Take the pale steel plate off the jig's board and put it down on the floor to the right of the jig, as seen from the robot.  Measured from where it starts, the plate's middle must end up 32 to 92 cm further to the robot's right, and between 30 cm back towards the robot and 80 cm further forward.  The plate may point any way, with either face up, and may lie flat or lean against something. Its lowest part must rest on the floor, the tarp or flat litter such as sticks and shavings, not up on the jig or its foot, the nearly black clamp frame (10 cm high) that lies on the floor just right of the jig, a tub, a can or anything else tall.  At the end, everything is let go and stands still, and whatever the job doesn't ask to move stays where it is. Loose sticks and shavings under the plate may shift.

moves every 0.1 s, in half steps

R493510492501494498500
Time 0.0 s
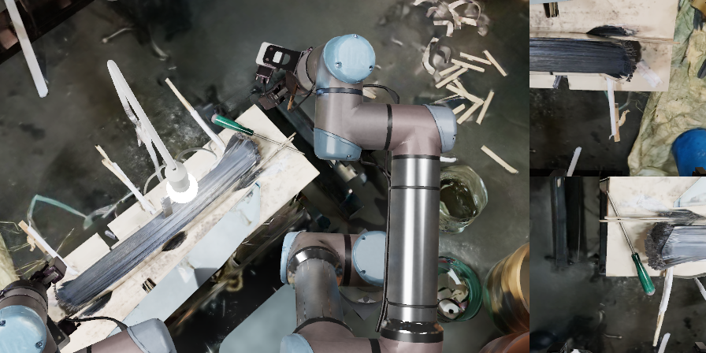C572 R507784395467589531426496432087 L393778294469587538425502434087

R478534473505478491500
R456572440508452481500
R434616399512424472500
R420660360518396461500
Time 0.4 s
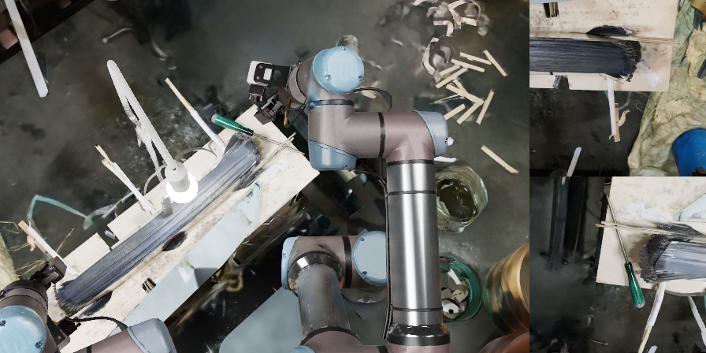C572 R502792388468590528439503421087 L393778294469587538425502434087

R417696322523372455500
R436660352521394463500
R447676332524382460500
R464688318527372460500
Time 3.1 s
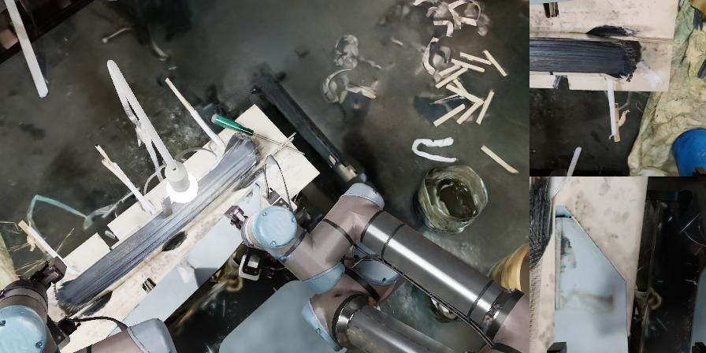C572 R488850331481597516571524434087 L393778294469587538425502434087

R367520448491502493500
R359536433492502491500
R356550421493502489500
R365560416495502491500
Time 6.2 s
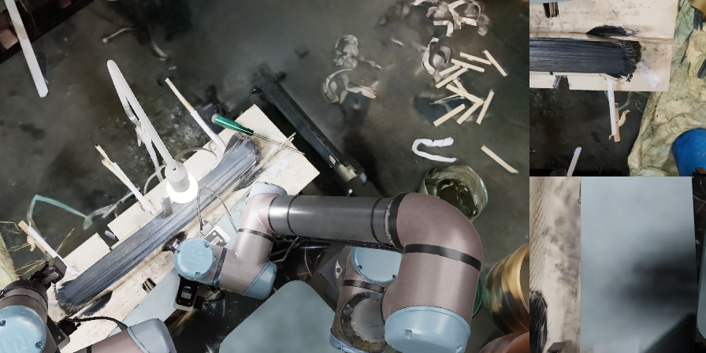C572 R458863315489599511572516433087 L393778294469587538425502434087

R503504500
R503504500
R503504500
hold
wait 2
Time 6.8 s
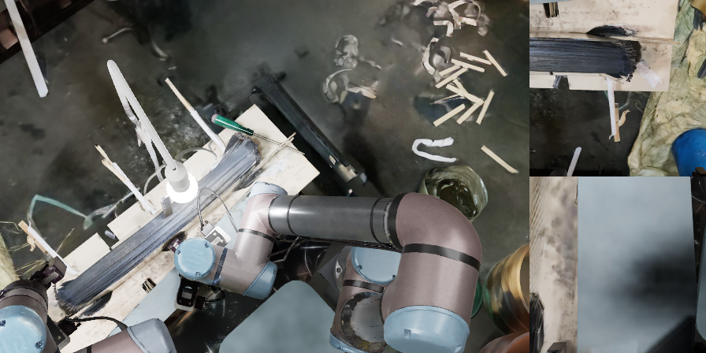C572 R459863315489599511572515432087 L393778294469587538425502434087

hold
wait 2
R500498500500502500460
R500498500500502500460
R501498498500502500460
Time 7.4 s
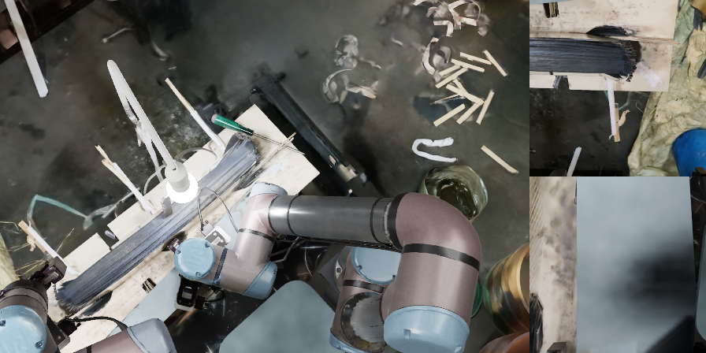C572 R459863315489599511572515432082 L393778294469587538425502434087

hold
R500498500500500500460
R500498500500500500460
R507484495502498501460
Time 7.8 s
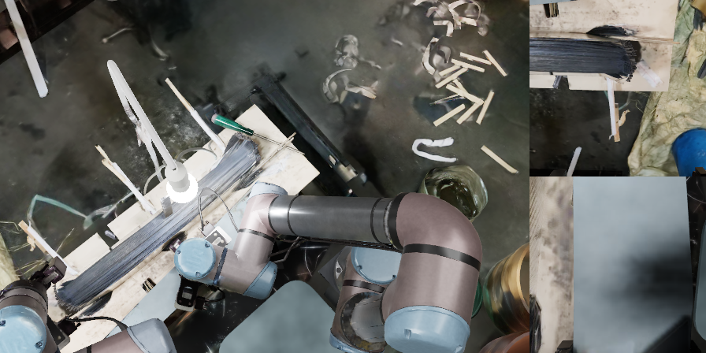C572 R459863315489599511571515432077 L393778294469587538425502434087

R512468492
R527448491
R542432495
R564422513
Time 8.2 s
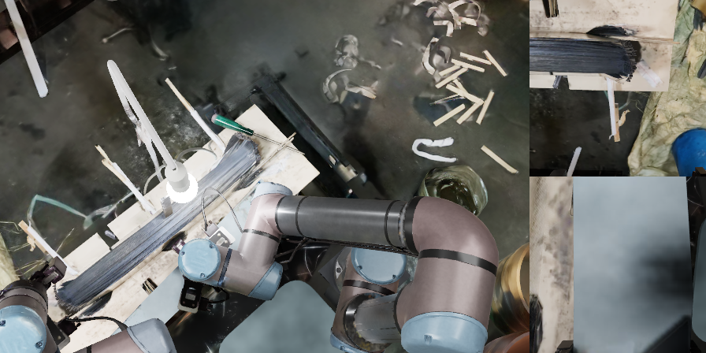C572 R462858314489599511572516432077 L393778294469587538425502434087

R582416532
R599410558
R611408576498502499490
R617406591
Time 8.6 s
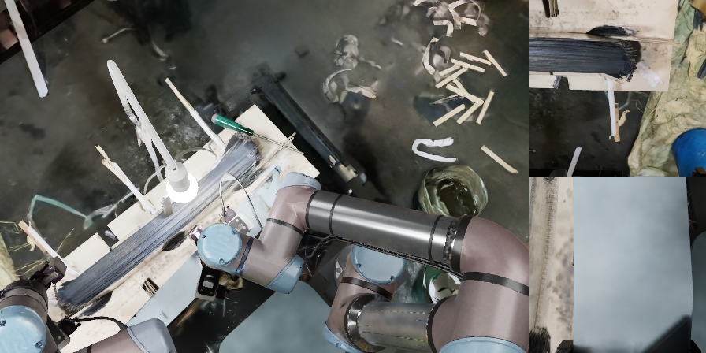C572 R473847320489599511572516432077 L393778294469587538425502434087

R620404600497502498490
R591428578
R590426582497502498490
R591424585495502496490
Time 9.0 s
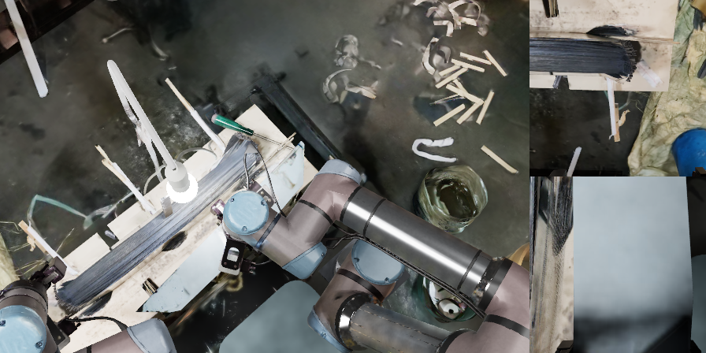C572 R485837331490599510571514431077 L393778294469587538425502434087

R599414597495504496490
R607408606494504495490
R612402610494506495490
R586424584495504496490
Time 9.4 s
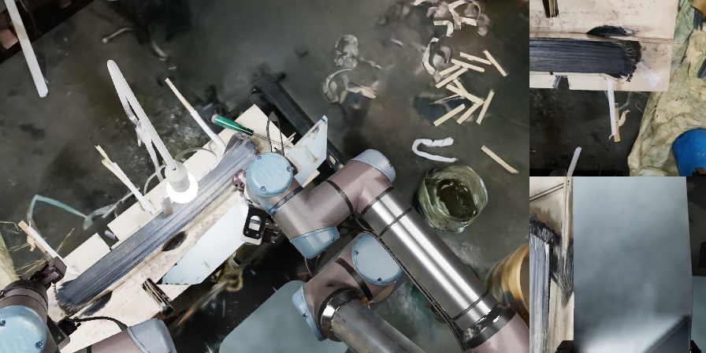C572 R496828342492599508571512430077 L393778294469587538425502434087

R586424584495504496490
R588422588494504495490
R598414598494504495490
R606406608492506494490
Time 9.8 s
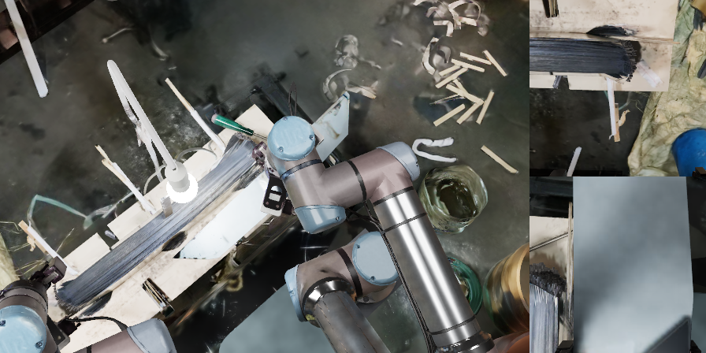C572 R508816354494600506569508428077 L393778294469587538425502434087

R610402613492506494490
R585424586494504495490
R587424587495504496490
R591422591495504496490
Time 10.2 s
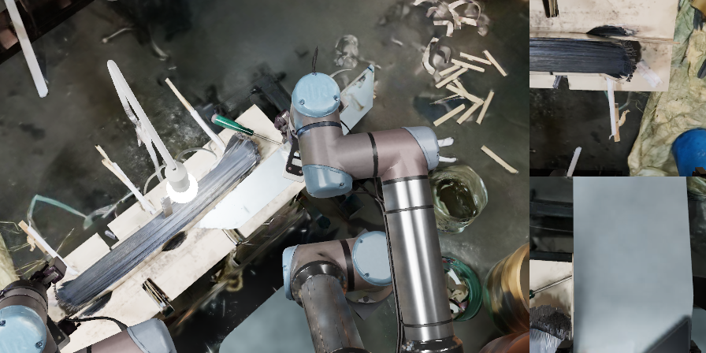C572 R518807365497600504568505427077 L393778294469587538425502434087

R600414600495504496490
R608408609494504495490
R585428586495504496490
R590426587495504496490
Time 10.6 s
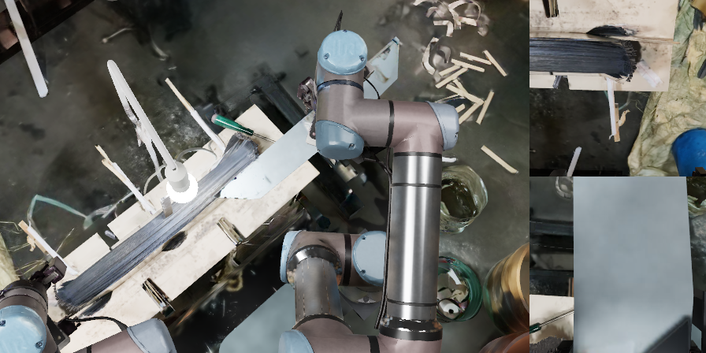C572 R531796378499600502567502426077 L393778294469587538425502434087

R593424589
R604414598
R614408604
R589428581
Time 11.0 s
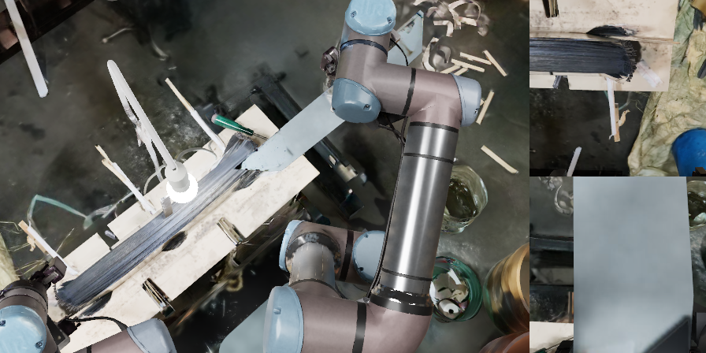C572 R542786389499600501566501425077 L393778294469587538425502434087

R563450555
R538472533
R520486516
R511494509
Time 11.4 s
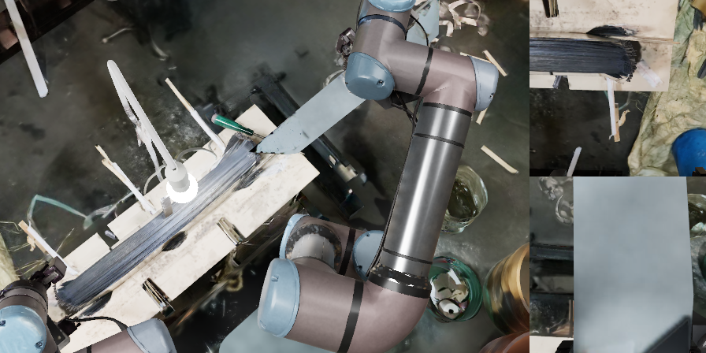C572 R548781394500600500566501425077 L393778294469587538425502434087

R505498504
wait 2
R497504498
R497504498
R497504498
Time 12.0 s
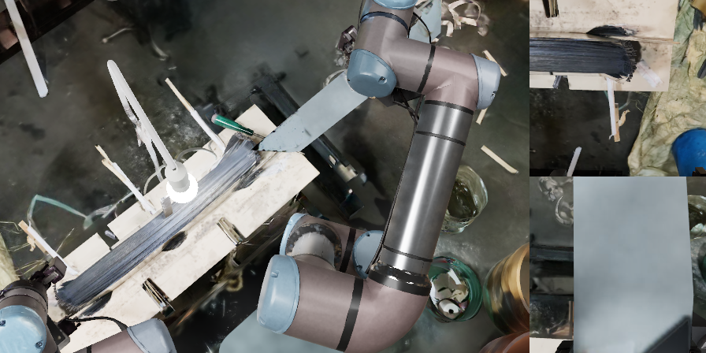C572 R549781394500600500566501425077 L393778294469587538425502434087

R497502498
hold
hold
hold
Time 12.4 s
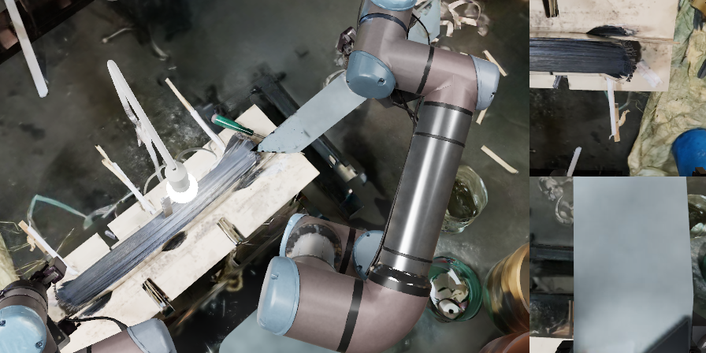C572 R549781394500600500566501425077 L393778294469587538425502434087

hold
R502502507498502499490
R509508527498506499490
R518520558498512499490
R529534595500520500490
R541552635500528500490
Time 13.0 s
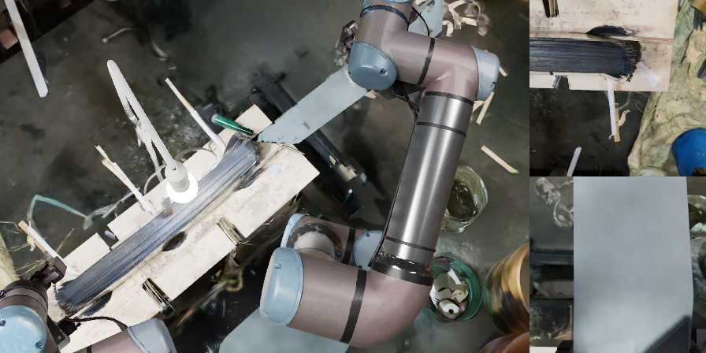C572 R550784400500600500563500422077 L393778294469587538425502434087

R552576672500536500490
R562604705500544500490
R572636731500550500490
R558614684500540500490
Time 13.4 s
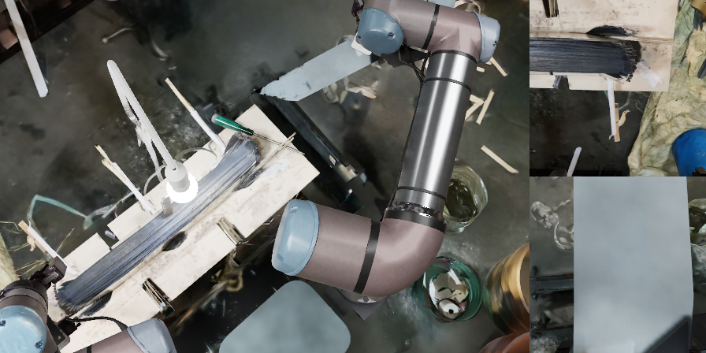C572 R556793419500600500551500414077 L393778294469587538425502434087

R564642696500546500490
R568674707500550500490
R554646666500542500490
R562686682500548500490
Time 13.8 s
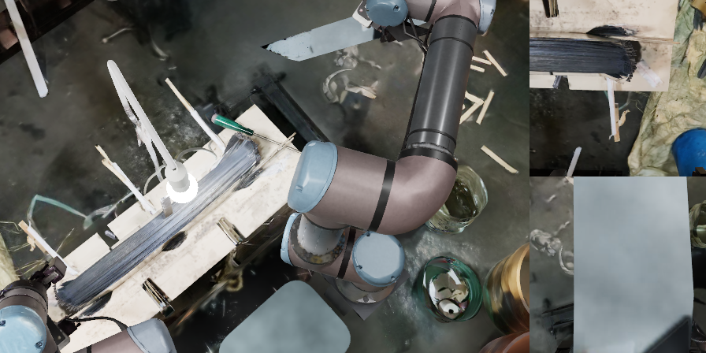C572 R564813446500600499531500405077 L393778294469587538425502434087

R564726689500554500490
R553690652500544500490
R557734660501552498490
R540678614501540498490
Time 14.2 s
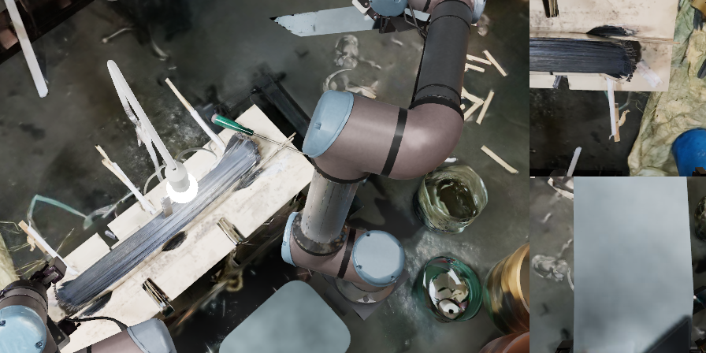C572 R570834464500600499514499401077 L393778294469587538425502434087

R545728623501548498490
R534676589500536500490
R540736598500546500490
R541790596500554500490
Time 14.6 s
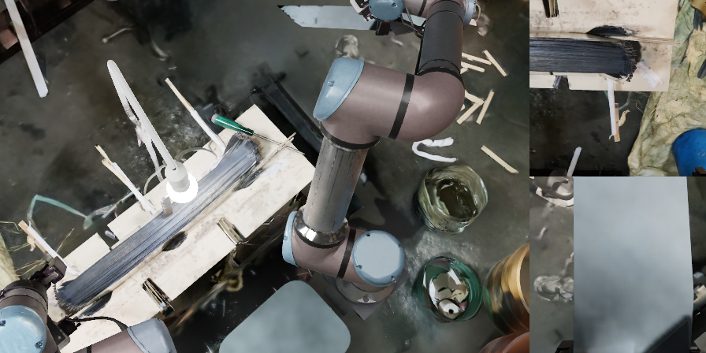C572 R575862478500600500494500400077 L393778294469587538425502434087

R533744577500546500490
R530788568500552500490
R521714545500538500490
R519758533500546500490
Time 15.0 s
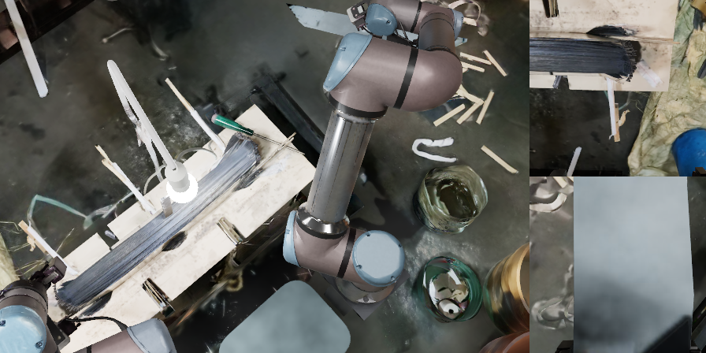C572 R579894487500600500474500403077 L393778294469587538425502434087

R516796518500552500490
R513744510500542500490
R508774493500548500490
R505700491500534500490
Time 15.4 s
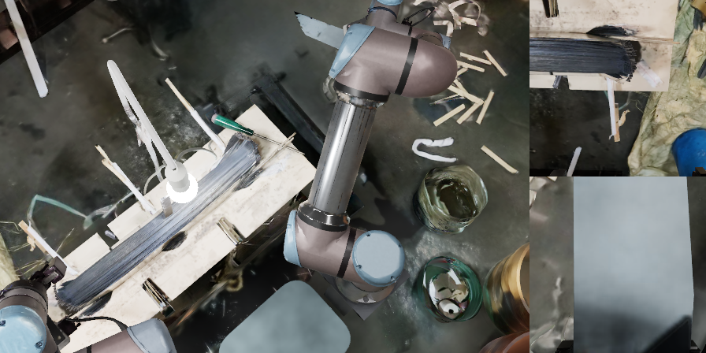C572 R580925489500600500456500410077 L393778294469587538425502434087

R502730476500540500490
R495750458500544500490
R497702462500536500490
R491714447500538500490
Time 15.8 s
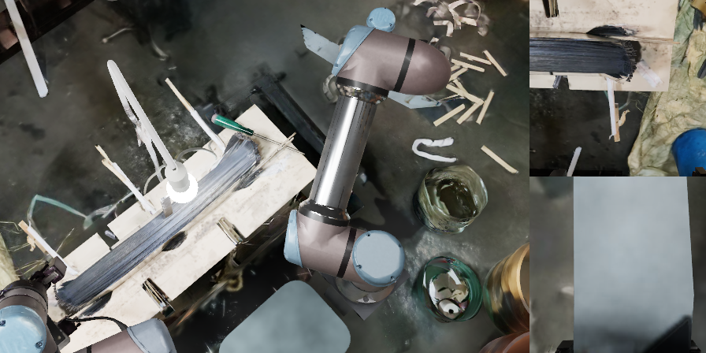C572 R580952485500600499442499418077 L393778294469587538425502434087

R489710437500538500490
R485710429500538500490
R485696426500536500490
R485664432500530500490
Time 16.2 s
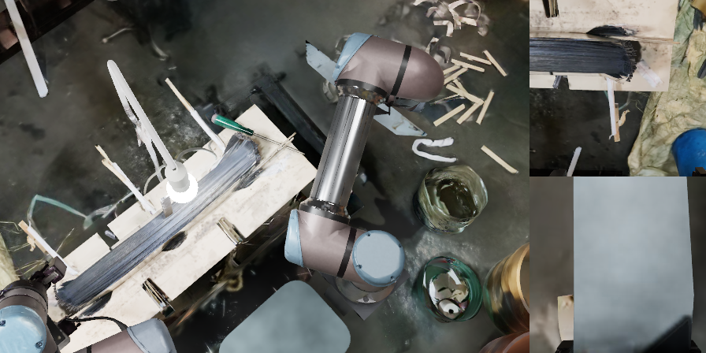C572 R578976477500600499430500428077 L393778294469587538425502434087

R488622447500522500490
R493578464500514500490
R496546479500508500490
R500524490
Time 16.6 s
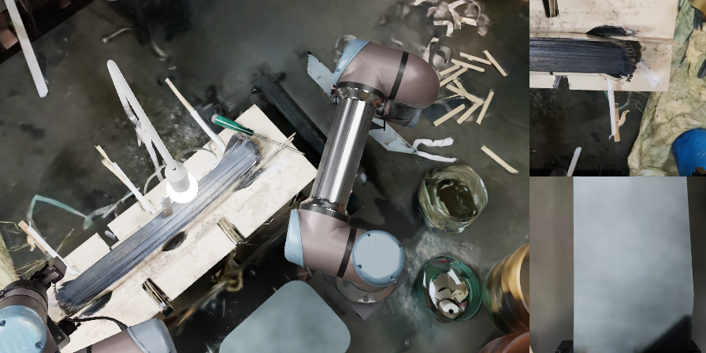C572 R576988472500600499426500433077 L393778294469587538425502434087

R501512496
R501506498
R503504500
hold
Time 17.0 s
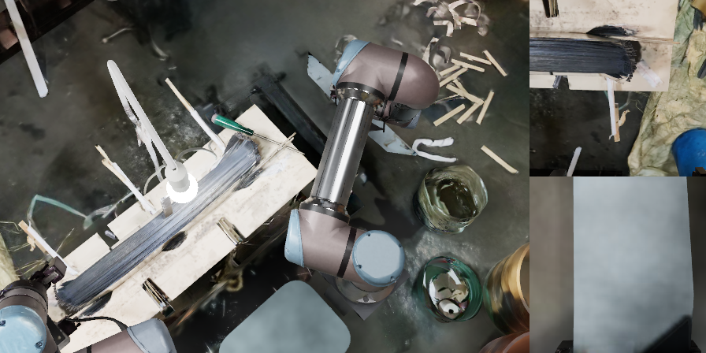C572 R576989472500600499425500434077 L393778294469587538425502434087

hold
R502504501
R500506500
R500506500
R500506500
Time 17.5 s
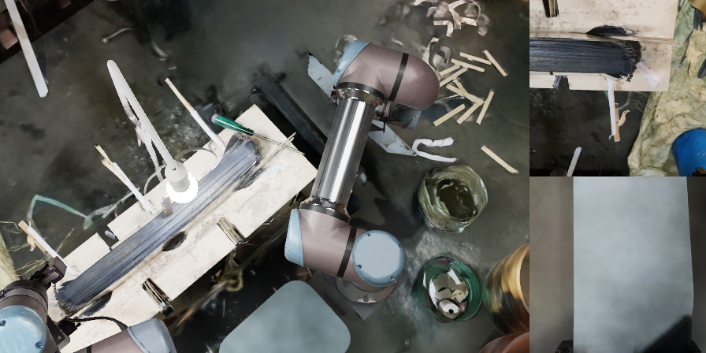C572 R577990472500600499425500434077 L393778294469587538425502434087

R500506500
R500508500
R499508502
R499508502
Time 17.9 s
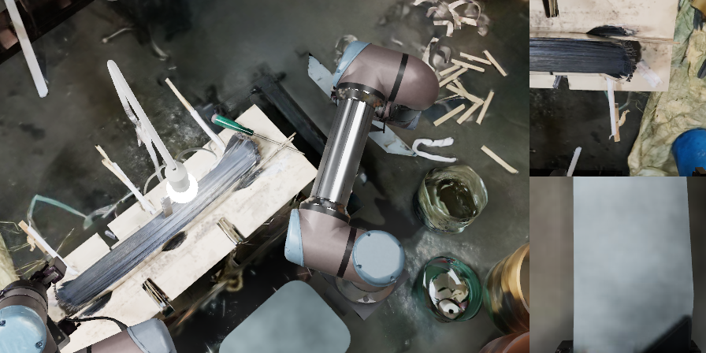C572 R577990472500600499425500434077 L393778294469587538425502434087

R497508500
R498508499
R498508499
R498508499
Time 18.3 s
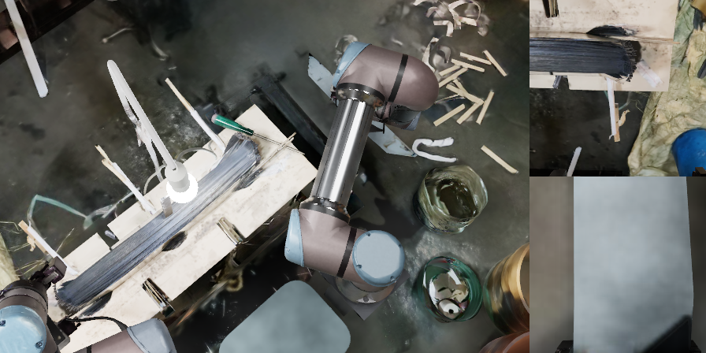C572 R577992472500600500425500434077 L393778294469587538425502434087

R498508499
R498508499
R498508499
R500500500
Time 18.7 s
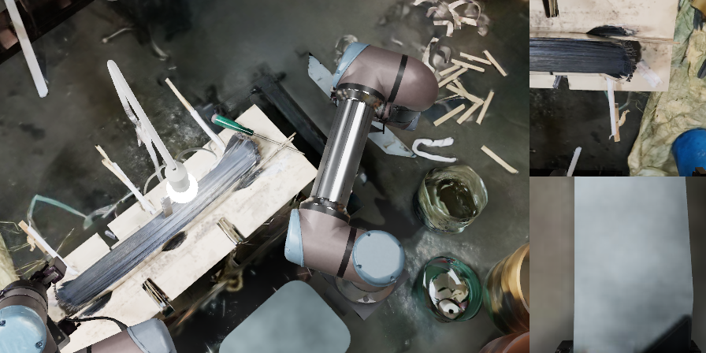C572 R577992472500600500425500434077 L393778294469587538425502434087

R500500500
R500498497
R500496497
R498494496
R498492496
R498490496
R497492498
R497494500500500500514
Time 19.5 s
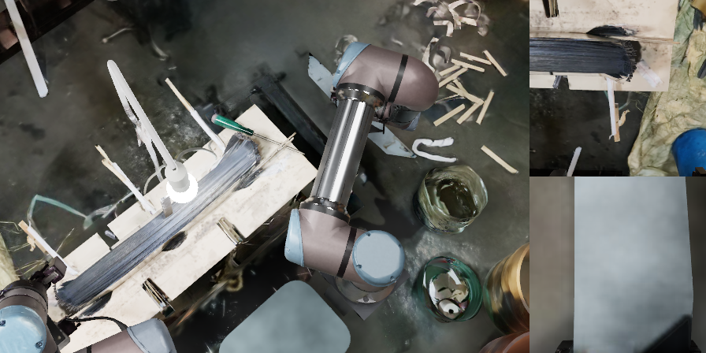C572 R577992472500600499425500434077 L393778294469587538425502434087

R499498502500500500511
R499484502500500500511
R499470502500500500511
R499434502500500500511
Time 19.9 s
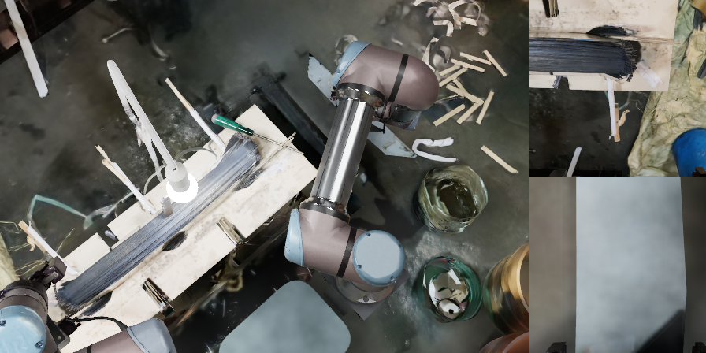C572 R577990472500600500425500434088 L393778294469587538425502434087

R498402499
R498364499
R498336499
R498324499
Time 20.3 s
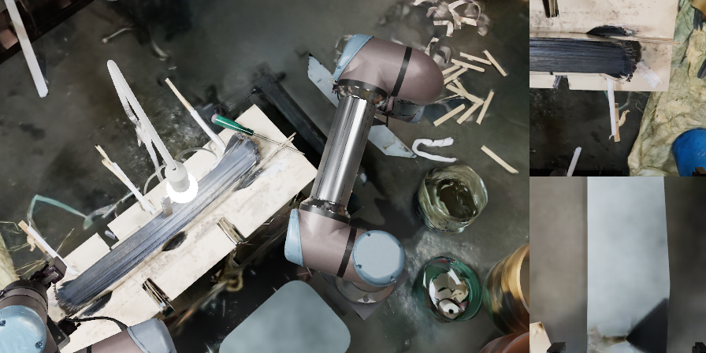C572 R577979472500600500425500434088 L393778294469587538425502434087

R497320498
R497364498
R497406498
R497446498
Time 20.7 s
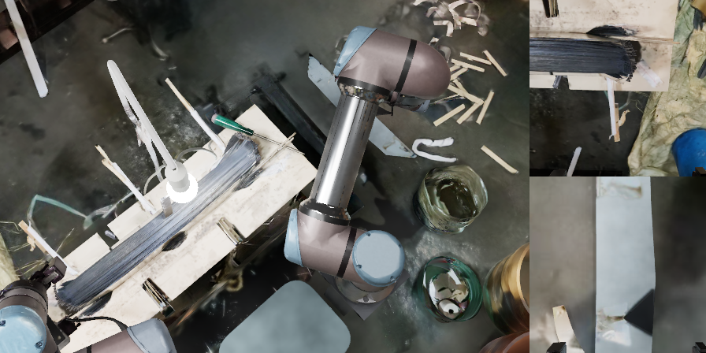C572 R577959472500600500425500434088 L393778294469587538425502434087

R497472498
R498486499
R498494499
hold
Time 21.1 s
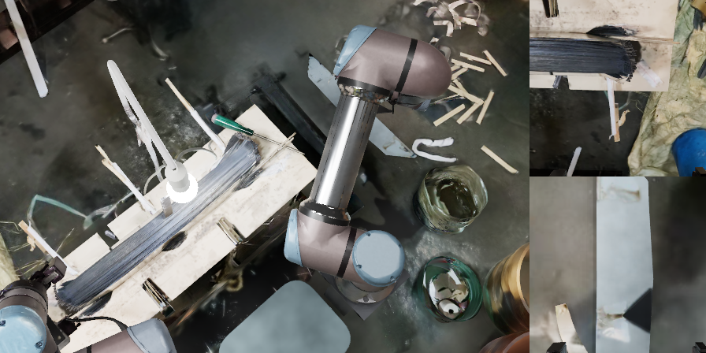C572 R577956472500600500425500434088 L393778294469587538425502434087

hold
hold
hold
hold
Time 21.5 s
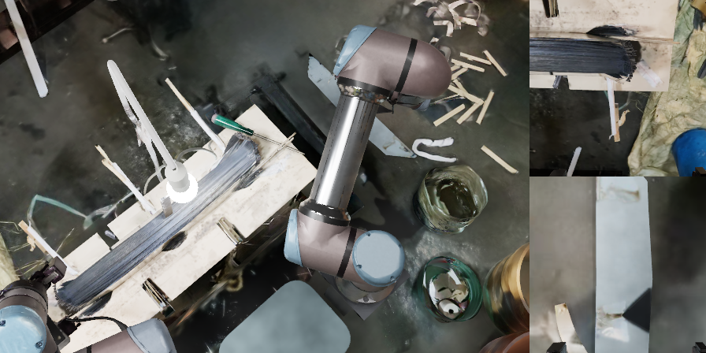C572 R577956472500600499425500434088 L393778294469587538425502434087

hold
hold
hold
hold
